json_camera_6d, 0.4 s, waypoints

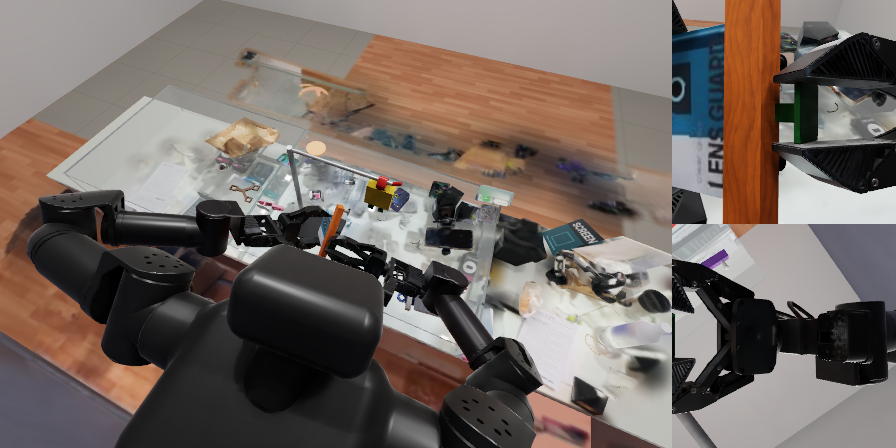R -14 61 810, -91 -41 11, 32 -83 -45, 30. L -32 11 889, 78 -3 62, -32 83 45, 93. Camera 894, 0 -51 -86
{"right": {"position": [-0.014, 0.061, 0.810], "rotation": [-0.275, 0.370, -0.888, 0.321, -0.835, -0.447], "gripper": 0.030}, "left": {"position": [-0.032, 0.011, 0.889], "rotation": [0.532, 0.552, -0.642, -0.320, 0.833, 0.452], "gripper": 0.093}}

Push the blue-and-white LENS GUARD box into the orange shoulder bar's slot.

{"right": {"position": [-0.016, 0.055, 0.821], "rotation": [-0.284, 0.367, -0.886, 0.321, -0.834, -0.449], "gripper": 0.000}, "left": {"position": [-0.028, 0.020, 0.876], "rotation": [0.516, 0.552, -0.655, -0.319, 0.834, 0.451], "gripper": 0.052}}
